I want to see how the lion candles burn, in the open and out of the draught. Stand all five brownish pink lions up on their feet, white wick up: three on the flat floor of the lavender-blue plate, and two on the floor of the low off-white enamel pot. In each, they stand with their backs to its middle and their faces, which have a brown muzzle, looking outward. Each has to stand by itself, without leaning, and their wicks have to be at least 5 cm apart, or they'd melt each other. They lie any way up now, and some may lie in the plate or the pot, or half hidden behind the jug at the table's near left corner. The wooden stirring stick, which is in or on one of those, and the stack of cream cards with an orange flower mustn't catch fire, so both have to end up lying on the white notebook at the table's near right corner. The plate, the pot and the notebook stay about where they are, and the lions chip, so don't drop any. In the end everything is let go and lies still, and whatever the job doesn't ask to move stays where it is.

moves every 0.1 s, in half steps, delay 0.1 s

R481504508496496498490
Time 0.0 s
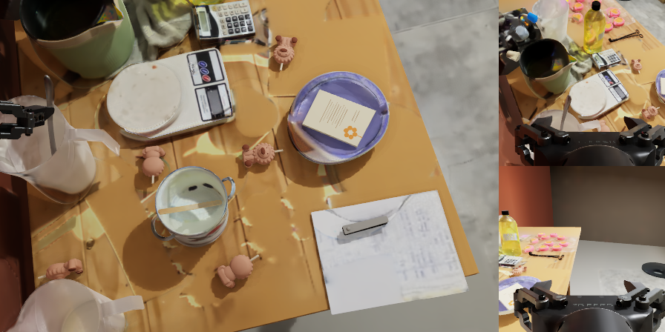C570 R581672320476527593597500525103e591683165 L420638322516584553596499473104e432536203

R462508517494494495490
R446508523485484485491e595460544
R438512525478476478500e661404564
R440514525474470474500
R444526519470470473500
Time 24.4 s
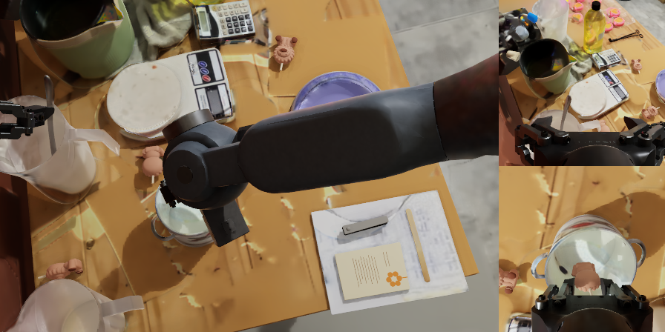C570 R456706315470593521414484451037e560596297 L420638322516584553596499473104e432536203

R500506502e511540509
R498508498
R498506498
R500504500e510528505
R500506500e513538507
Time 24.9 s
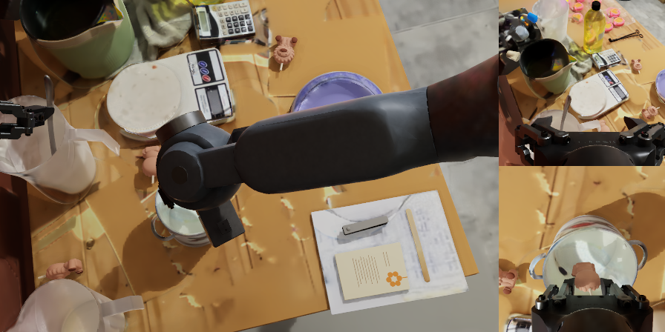C570 R456707315472594522414486451037e560601298 L420638322516584553596499473104e432536203

R500508498
R500500500
R500500500
hold
hold
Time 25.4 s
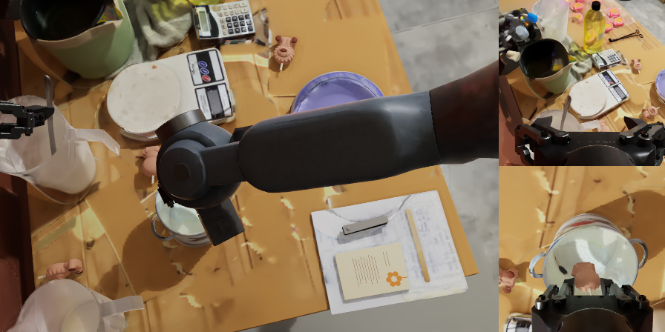C570 R456707316472594522414485451037e561606299 L420638322516584553596499473104e432536203

hold
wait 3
R500500498500500500514
R500500498500500500514
R500500500500500500512
hold
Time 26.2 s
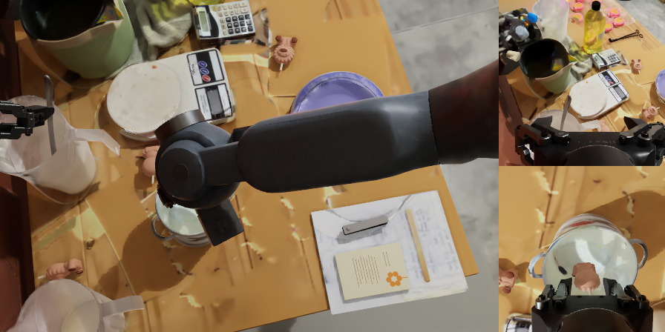C570 R456707315472594521414486451048e561605299 L420638322516584553596499473104e432536203

hold
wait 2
R504486498
R508470495
R509448493
R509436493e527484494
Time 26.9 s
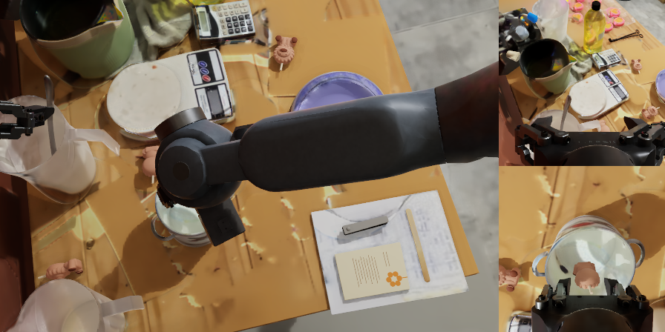C570 R457704315472594521414486451050e562603298 L420638322516584553596499473104e432536203

R500416500504496504508e527480492
R492404505505492506508
R467416529509486507505
R448434548513482509500
R450510546515480511500
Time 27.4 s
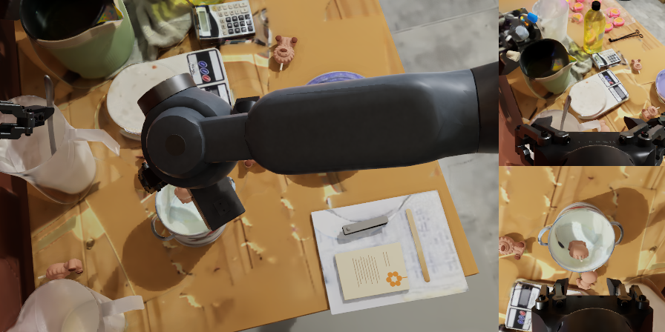C570 R454684317467592523419485444057e566598296 L420638322516584553596499473104e432536203

R461572535517476514500
R481606510509478509500
R488592503507482507500
R488568505506490505500
R488554505
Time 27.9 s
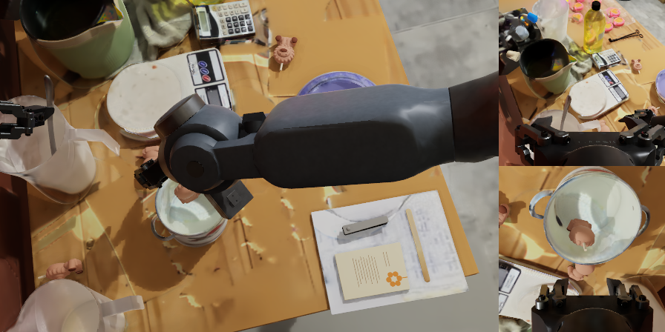C570 R445697324454585528432487428057e566609299 L420638322516584553596499473104e432536203

R490524505
R496508502
hold
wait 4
R491516507500498500500
R483532515
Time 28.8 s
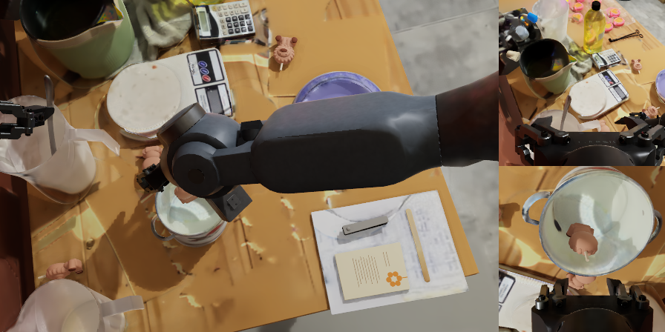C570 R443704325454584528433487427057e563614299 L420638322516584553596499473104e432536203

R485542513
R485538511
R487530509
R491524507e494532501
R497512506500498500473e500526500
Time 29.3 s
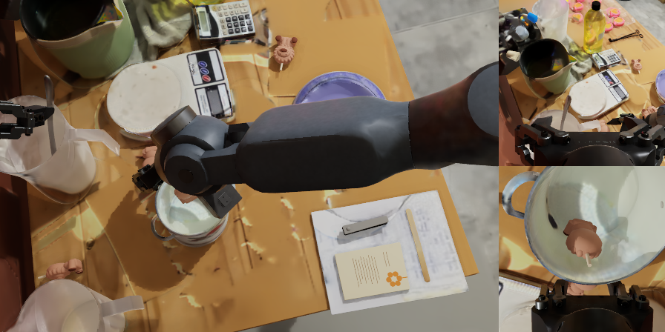C570 R439712328453584527433487427057e559618300 L420638322516584553596499473104e432536203

R500506500498498500473
R502500502500500500480
R502500500500502500494
hold
hold
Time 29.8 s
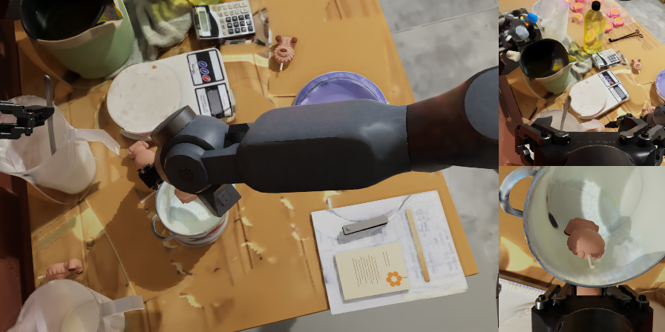C570 R438713329453584527434487426030e559621300 L420638322516584553596499473104e432536203

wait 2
R500488500
R500476500
R500462502
R502454504
R500470502
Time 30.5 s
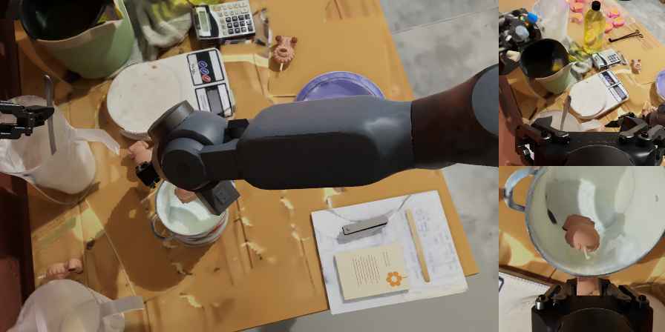C570 R439708328453584526433486427030e560619300 L420638322516584553596499473104e432536203

R500488502
hold
hold
hold
R500500502500498498527
R500500502500498500527
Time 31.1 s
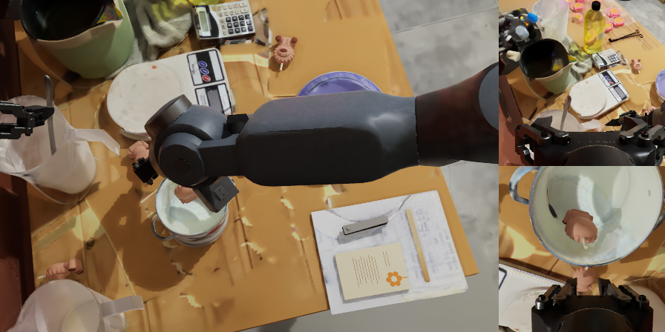C570 R439706328453584527433486427033e560618300 L420638322516584553596499473104e432536203

R498498502500500500520
R500500502500500500506
hold
hold
hold
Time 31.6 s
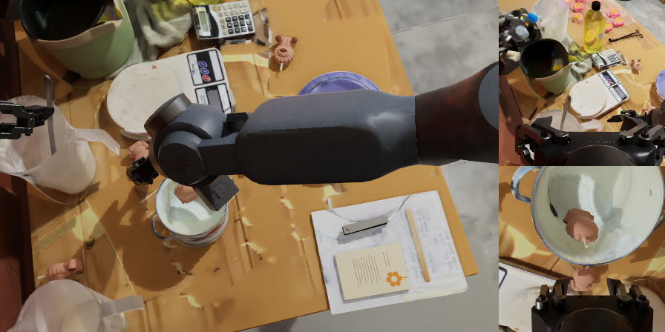C570 R438706328453584527434486426057e560617300 L420638322516584553596499473104e432536203

hold
R503488494500504500500
R505476488498508500500
R515468471506512503500
R527472462514516503500
R519488471518496504500
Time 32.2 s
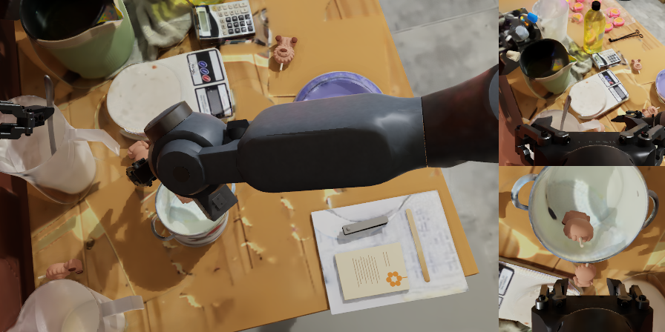C570 R441701326455583533428488432057e561616300 L420638322516584553596499473104e432536203

R504498500522478504500
R498518520516484501500e516528499
R489532513506492499500e498542502
R488526503
R494508501
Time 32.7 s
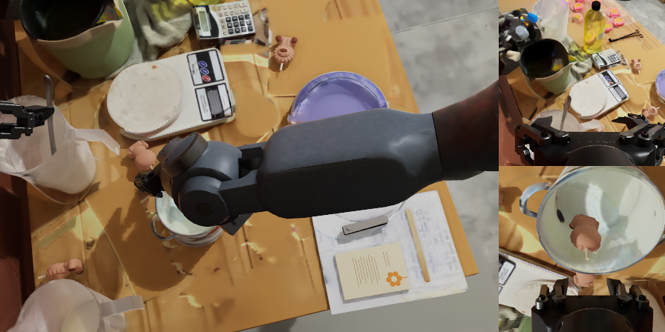C570 R441703327451578539435497424057e564619300 L420638322516584553596499473104e432536203

hold
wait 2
R489514507
R479530516500502502500
R478538518
R480536518
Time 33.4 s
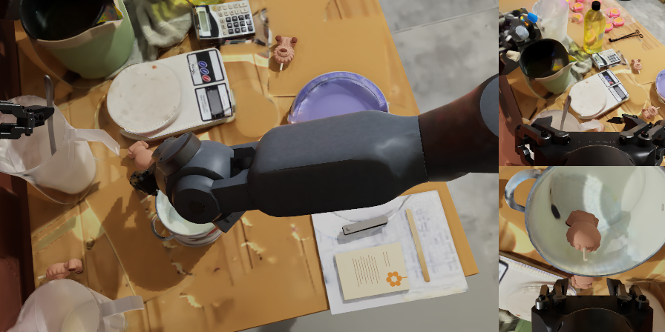C570 R438707329450577539435496424057e562622300 L420638322516584553596499473104e432536203

R484526517
R491522513
R495512508500502500472e494518499
R500506504500502500472e498514500
R500502500500500500480
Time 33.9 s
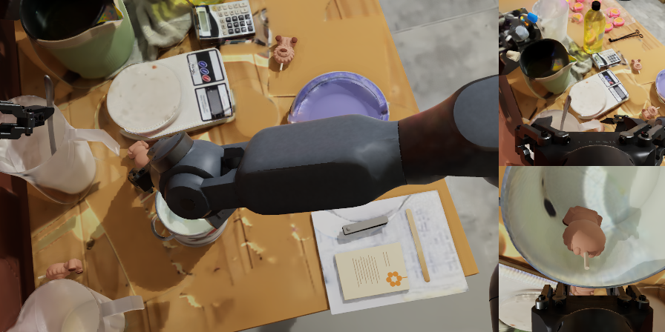C570 R435713332450577539435496424044e558627300 L420638322516584553596499473104e432536203

R502500502500500500492
R502500502500500500492
R502500502500502500492
R504490498
R506478495
R509462493
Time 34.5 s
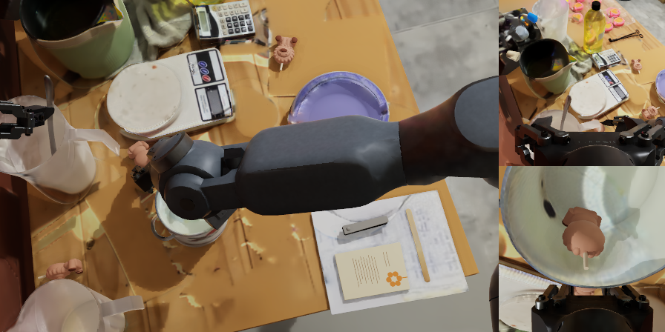C570 R435712331451578539434496425037e558627300 L420638322516584553596499473104e432536203

R511456493
R505470494
R500488498
hold
hold
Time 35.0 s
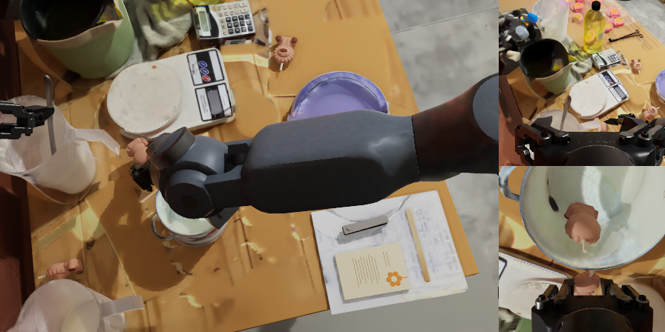C570 R437706330450577539434496425037e561623300 L420638322516584553596499473104e432536203

hold
R518478496500498498476
R537458493
R550442502485504507490
R556442503467506511490
R557452519456512516490
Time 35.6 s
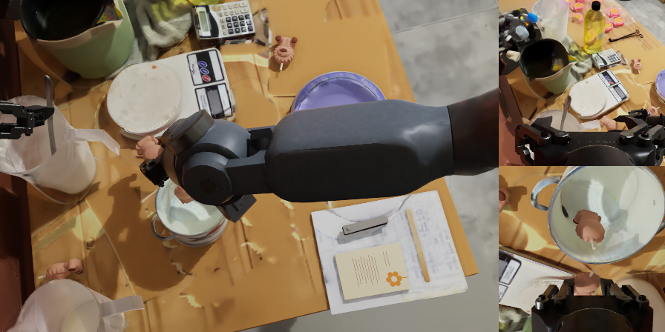C570 R444699329449580532434488426037e570619299 L420638322516584553596499473104e432536203

R548464524454514520490
R548480526452518520490e554486483
R544486524452520520490e544482484
R546488528456522520490
R546490528454524520490
